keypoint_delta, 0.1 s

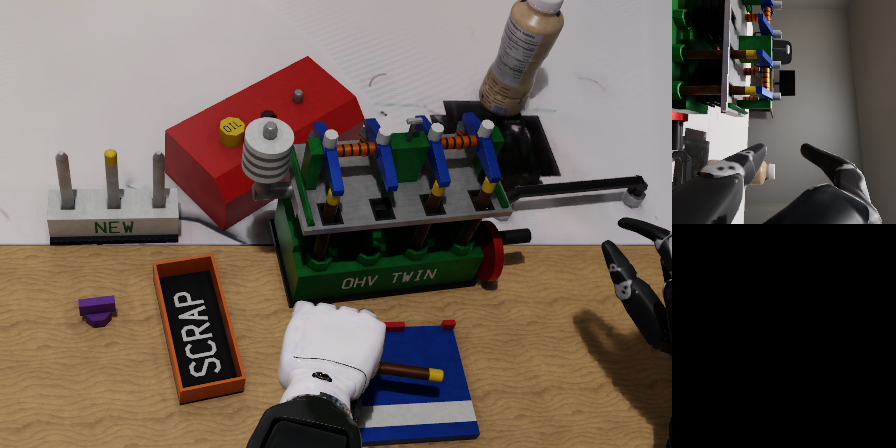R 340 553 447, -63 0 78, 0 -100 0, 26, tips -1 92 171, -1 139 178, -14 100 120, -32 100 119, -50 103 119. L 137 699 374, 33 92 23, 6 -27 96, 11, tips -1 104 162, -4 136 172, 7 102 116, 26 106 115, 44 111 111. Camera 759, 13 78 61, 99 -16 0

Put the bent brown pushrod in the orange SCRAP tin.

R500500500500496500500505500t500501500i500499500 L487502506494502495490498518t500500500
